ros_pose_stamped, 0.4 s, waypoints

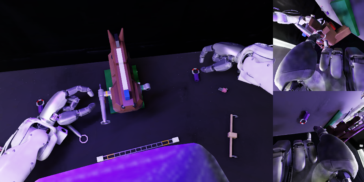R 579 -291 82, 3 50 -87, -98 20 8, 24, tips -47 -75 194, -45 -110 198, -27 -77 97, -7 -80 92, 12 -87 82. L 474 118 123, 10 -96 -26, 99 10 1, 24, tips -46 75 188, -44 112 194, -27 81 96, -7 82 90, 12 88 79. Camera 173 13 798, 42 -6 -91, -13 -99 0
right_pose: {position: {x: 0.5791, y: -0.2913, z: 0.0815}, orientation: {x: -0.604, y: 0.754, z: 0.189, w: 0.174}}
right_gripper: {position: 0.0242}
right_thumb: {thumb_x: -0.0475, thumb_y: -0.0752, thumb_z: 0.1941}
right_index: {index_x: -0.0446, index_y: -0.1097, index_z: 0.1983}
right_middle: {middle_x: -0.0274, middle_y: -0.0771, middle_z: 0.0971}
right_ring: {ring_x: -0.0073, ring_y: -0.0797, ring_z: 0.0922}
right_little: {little_x: 0.0119, little_y: -0.0868, little_z: 0.0818}
left_pose: {position: {x: 0.4738, y: 0.1181, z: 0.1227}, orientation: {x: 0.533, y: 0.587, z: -0.407, w: 0.454}}
left_gripper: {position: 0.0242}
left_thumb: {thumb_x: -0.0464, thumb_y: 0.0748, thumb_z: 0.1885}
left_index: {index_x: -0.0443, index_y: 0.1119, index_z: 0.1937}
left_middle: {middle_x: -0.0267, middle_y: 0.0808, middle_z: 0.0962}
left_ring: {ring_x: -0.0071, ring_y: 0.0820, ring_z: 0.0895}
left_little: {little_x: 0.0121, little_y: 0.0882, little_z: 0.0790}

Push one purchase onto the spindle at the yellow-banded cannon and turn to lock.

right_pose: {position: {x: 0.5738, y: -0.3104, z: 0.0715}, orientation: {x: -0.582, y: 0.770, z: 0.194, w: 0.174}}
right_gripper: {position: 0.0260}
right_thumb: {thumb_x: -0.0471, thumb_y: -0.0759, thumb_z: 0.1939}
right_index: {index_x: -0.0443, index_y: -0.1089, index_z: 0.1980}
left_pose: {position: {x: 0.4739, y: 0.1181, z: 0.1228}, orientation: {x: 0.533, y: 0.587, z: -0.407, w: 0.454}}
left_gripper: {position: 0.0271}
left_thumb: {thumb_x: -0.0462, thumb_y: 0.0753, thumb_z: 0.1883}
left_index: {index_x: -0.0441, index_y: 0.1114, index_z: 0.1935}
left_middle: {middle_x: -0.0266, middle_y: 0.0808, middle_z: 0.0963}
